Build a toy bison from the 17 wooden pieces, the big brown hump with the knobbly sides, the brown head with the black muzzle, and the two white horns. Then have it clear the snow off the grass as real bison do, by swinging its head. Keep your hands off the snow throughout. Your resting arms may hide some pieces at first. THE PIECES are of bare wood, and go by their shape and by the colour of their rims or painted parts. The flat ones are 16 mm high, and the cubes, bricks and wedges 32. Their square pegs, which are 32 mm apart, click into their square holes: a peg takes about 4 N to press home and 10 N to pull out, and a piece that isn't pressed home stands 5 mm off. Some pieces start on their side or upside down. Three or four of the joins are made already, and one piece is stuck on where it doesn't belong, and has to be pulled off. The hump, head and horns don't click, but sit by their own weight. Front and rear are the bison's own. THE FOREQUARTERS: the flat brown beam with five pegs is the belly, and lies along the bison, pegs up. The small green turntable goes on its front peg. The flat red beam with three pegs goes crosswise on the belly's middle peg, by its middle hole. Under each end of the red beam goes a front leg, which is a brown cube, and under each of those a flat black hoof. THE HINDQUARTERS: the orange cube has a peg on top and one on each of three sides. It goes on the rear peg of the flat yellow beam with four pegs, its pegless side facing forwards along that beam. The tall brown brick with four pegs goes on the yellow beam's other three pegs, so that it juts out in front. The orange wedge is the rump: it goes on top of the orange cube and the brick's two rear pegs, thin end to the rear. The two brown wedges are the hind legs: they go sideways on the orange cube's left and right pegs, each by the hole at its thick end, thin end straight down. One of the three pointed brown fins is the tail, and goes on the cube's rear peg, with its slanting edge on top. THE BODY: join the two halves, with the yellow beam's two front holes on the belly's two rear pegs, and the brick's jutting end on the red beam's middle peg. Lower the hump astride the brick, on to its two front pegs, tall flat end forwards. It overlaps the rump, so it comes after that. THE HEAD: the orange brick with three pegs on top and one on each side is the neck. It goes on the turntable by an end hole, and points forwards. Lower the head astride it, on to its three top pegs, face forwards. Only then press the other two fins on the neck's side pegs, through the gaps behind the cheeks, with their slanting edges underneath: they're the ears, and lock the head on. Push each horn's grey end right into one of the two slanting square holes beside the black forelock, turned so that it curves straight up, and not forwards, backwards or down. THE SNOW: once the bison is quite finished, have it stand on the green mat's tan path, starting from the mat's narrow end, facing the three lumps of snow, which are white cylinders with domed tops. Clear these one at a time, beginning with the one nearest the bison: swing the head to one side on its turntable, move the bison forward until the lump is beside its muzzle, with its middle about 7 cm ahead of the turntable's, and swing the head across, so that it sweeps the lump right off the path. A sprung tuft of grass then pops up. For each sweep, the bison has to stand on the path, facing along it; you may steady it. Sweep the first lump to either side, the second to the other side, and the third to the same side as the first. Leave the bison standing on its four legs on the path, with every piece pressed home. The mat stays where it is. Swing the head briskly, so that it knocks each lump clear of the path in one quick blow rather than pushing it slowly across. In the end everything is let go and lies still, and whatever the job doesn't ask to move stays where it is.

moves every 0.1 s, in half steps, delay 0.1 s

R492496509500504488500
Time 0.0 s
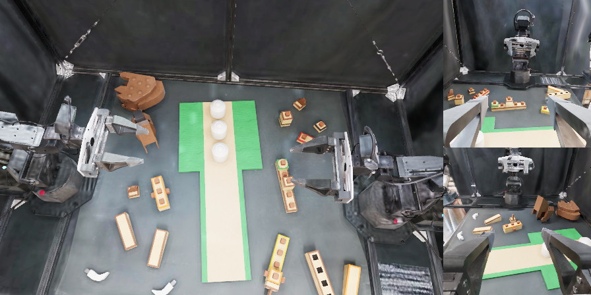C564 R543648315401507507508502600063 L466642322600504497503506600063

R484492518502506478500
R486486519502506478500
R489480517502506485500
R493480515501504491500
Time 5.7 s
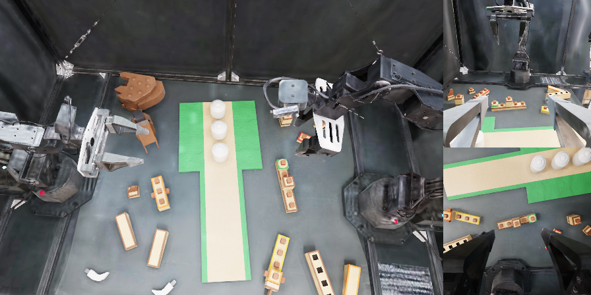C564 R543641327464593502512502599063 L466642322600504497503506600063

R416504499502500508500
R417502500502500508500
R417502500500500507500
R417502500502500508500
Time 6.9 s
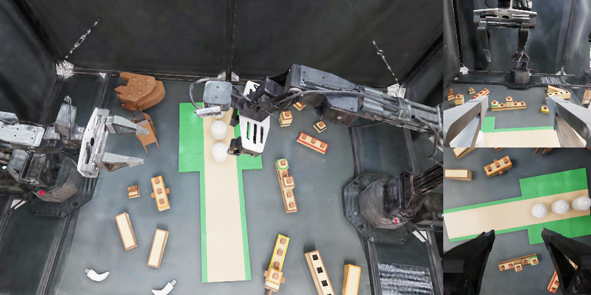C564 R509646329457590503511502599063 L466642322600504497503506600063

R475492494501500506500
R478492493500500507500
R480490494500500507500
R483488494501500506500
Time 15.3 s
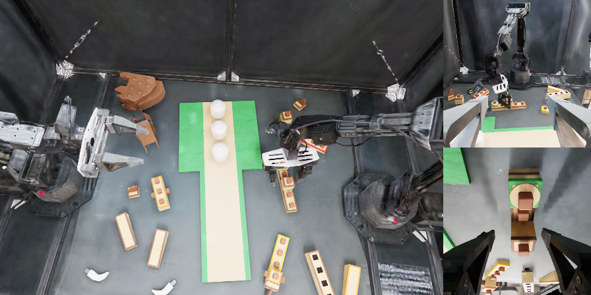C564 R555709325503596474599500511063 L466642322600504497503506600063

R509502494
R507502493
R507502493
R506502494
R508502495
R508502495
R505500496
R505500496
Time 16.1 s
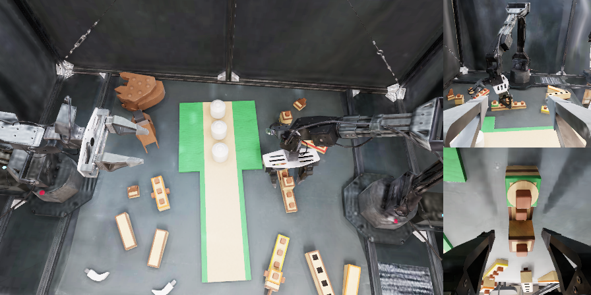C564 R556710324504596473599499512063 L466642322600504497503506600063

R505500496
R507500497
R504500498
R504500498
hold
R504498498
R504500498
R504500498
hold
R504500498502500501460 L509472494500502496500
R504500498502500501460 L517444485499504490500
R504498498500500500460 L523418479500508486500
R504496498500500500470 L518430478499508487500
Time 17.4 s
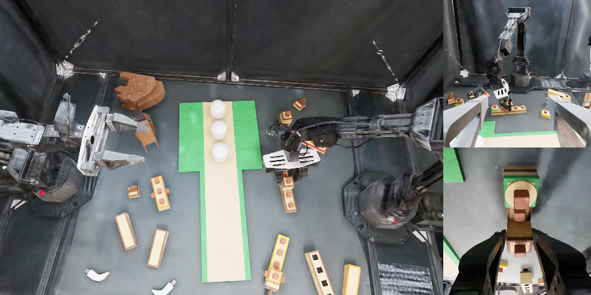C564 R556710324504596473599499512031 L468637321600501496504506600063

R504466498500500500470 L532420468500510488500
R502434497500500500470 L547400454501514487500
R477424488 L548412450514514497500
R453430478502504504490 L541436457526510507500
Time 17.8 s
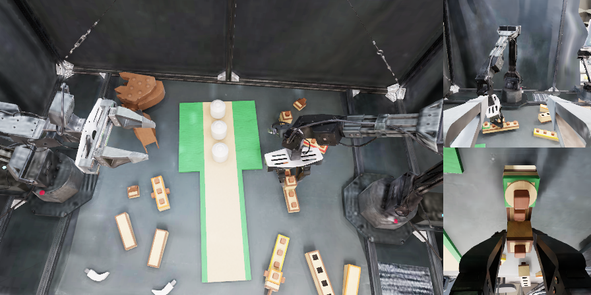C564 R557707323506596472599498512031 L473626317600496491509506599063

R453450478 L528460470522506509500
R446460473 L524468473526506511500
R438466471502502504490 L526472469530506516500
R431474464501502503490 L528474466537508521500
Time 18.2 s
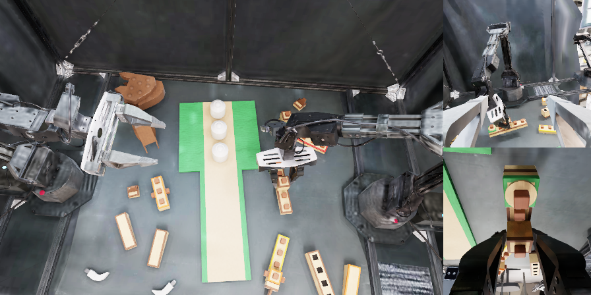C564 R550698320505596473599498511031 L479619312599504487513491599063

R428478460 L529478464538508522500
R426480461501504503490 L528484466541508521500
R424482460 L527488468539510520500
R425484458 L526492469538512522500
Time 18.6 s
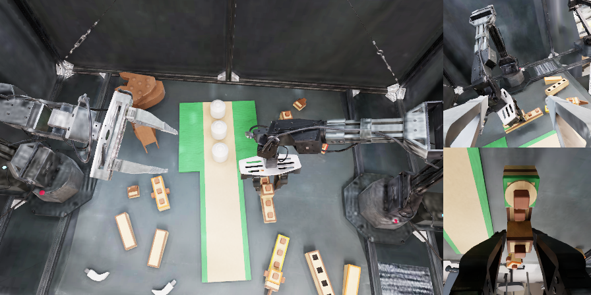C564 R537695312504596473600498509031 L486619306596525486522469592063

R425486458499502502490 L527494468536512522500
R425488458 L527500468533514523500
R424488460500502504490 L524502465533514523500
R425492458 L522504469530514524500
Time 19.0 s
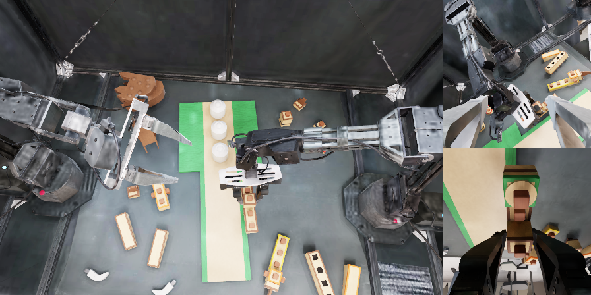C564 R526695306504596473600498508031 L491621302590541487533454582063

R425494458501504503490 L522506469532516525500
R433510463 L521508471532516525500
R440522467500504504490 L519512469529516525500
R462540481500504504490 L519516469529518525500
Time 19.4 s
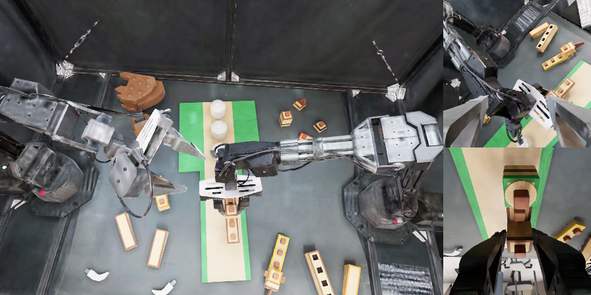C564 R513698298505596473600497506031 L496627297578561492550445566063

R479550489 L518518471529518525500
R489530495 L518518471526518526500
R498510499 L516520470526518526500
R501496498 L515524472526518526500
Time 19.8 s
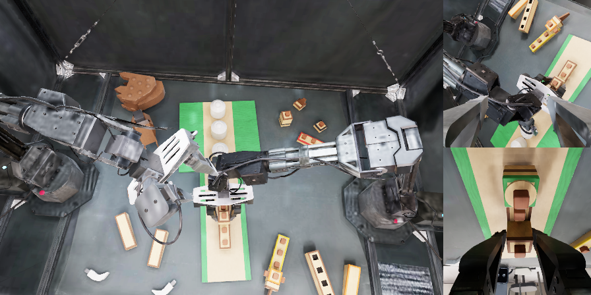C564 R509706297503596473600498504031 L501635294564576498567445549063

R501492498 L514526473525518528500
R501492498 L514526473525518528500
R501492498 L513528475525518528500
R501492498 L510532476524518529500
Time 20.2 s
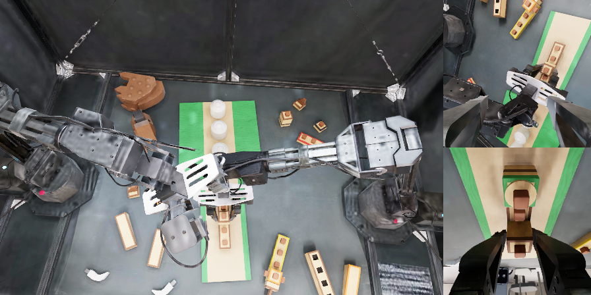C564 R509707297503596473600498504031 L504643291550587505580452535063

R501492498 L509534478521518530500
R499490497 L509538478521518530500
R498490499 L509542478520518532500
R499490497 L508548476516514527500
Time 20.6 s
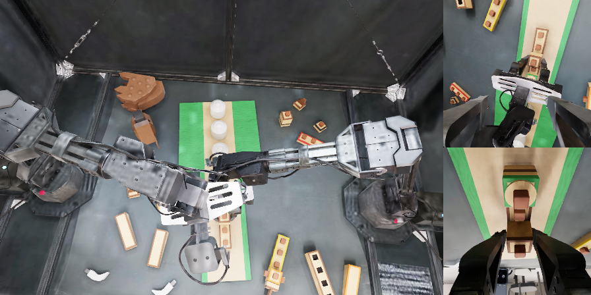C564 R510707297503596473600498504031 L507654288531594515592467519063

R498490499 L507550478511510521500
R499490497 L507550478508508514500
R498490499 L506550483505504510500
R498490499 L504552482505504510500
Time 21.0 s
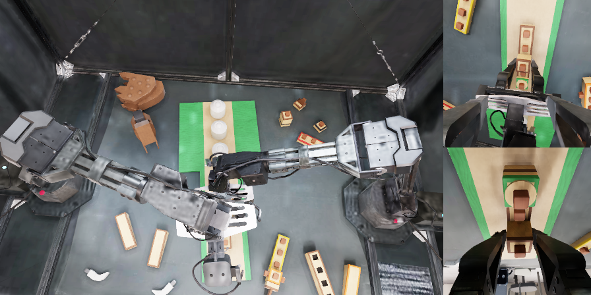C564 R510707297503596473600498504031 L509671286513596523598484511063

R499490497 L503552483505504510500
R498490499 L503552483505504510500
R498490499 L502550482504504509500
R498490499 L500522486
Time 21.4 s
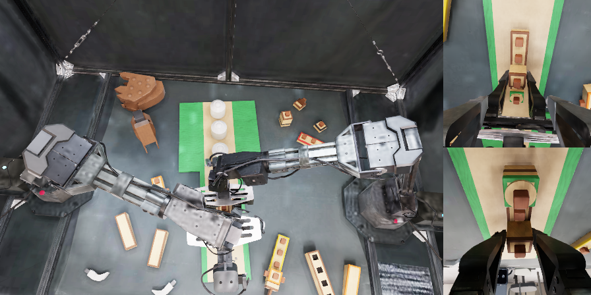C564 R510707296503596473600498504031 L509684285505596527599492511063

R498490499 L501516487501504503500
R498490499 L500516486501504503500
R498492499 L500518488501502503500
R498490499 L503500488500502500500
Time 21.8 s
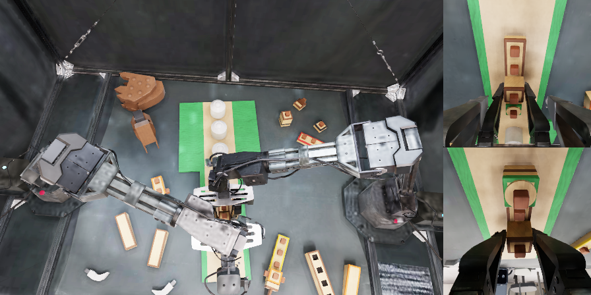C564 R510707296503596473600498504031 L509694285498595530599499510063

R498490499 L501496487
R498490499 L502494489
R498490499 L501494491496502495500
R498490499 L498496492
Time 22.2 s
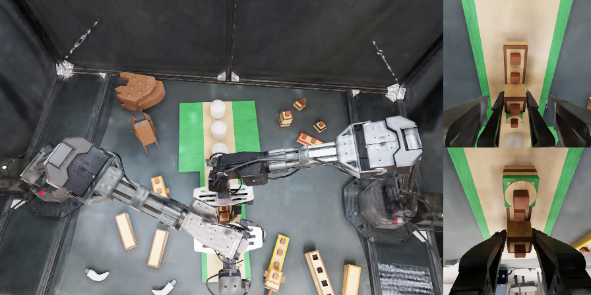C564 R510707296503596473600498504031 L510699285497595531600500510063

R498492499 L497494493
R498494499 L498494496
R498494499 L498494496
R498494499 L496492495
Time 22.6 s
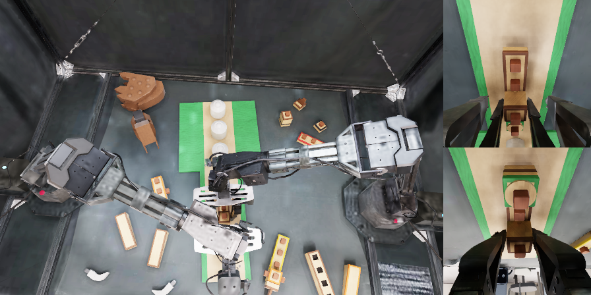C564 R510707296503596473600498504031 L510702285497595530600500509063

R498494499 L498486496
R500494500 L499480494
R497494501 L498478496
L499478494
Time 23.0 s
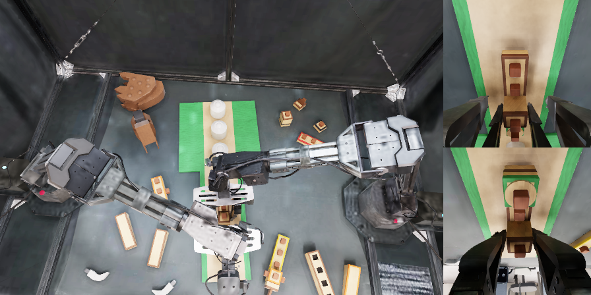C564 R509706296502596473600499504031 L509704285497595530600501508063

L499476494
L499476494
L499476494
L499476494
L499476494
L499476497
L499476497
L500478496
L500476496
L499476497
L500478496
L501476494
L501474494
L500476496
L500476496
L500474496
L499480497
L501488498
L501488498
L500484496
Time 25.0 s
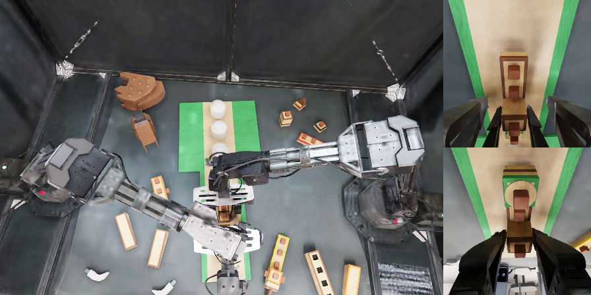C564 R509706296502596473600499504031 L509705285497595530600501508063

L502480497
L500480496
L499480497
L499480497
L502478497
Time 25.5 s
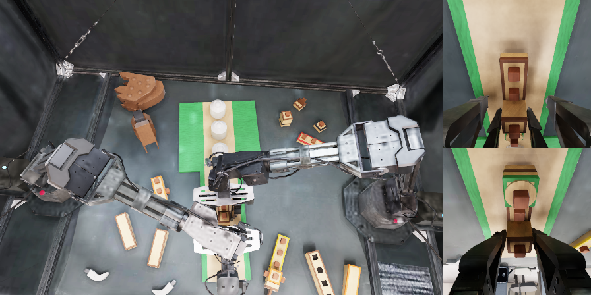C564 R509706296502596473600499504031 L509706285497595530600501508063

L502478497
L502478497
L502478497
L502478497
L502478497
L502478497
L502480497
L502478497
L500480496
L501480498
L501480498
L501480498
L501478498
L502478497
L501486498
L501492498
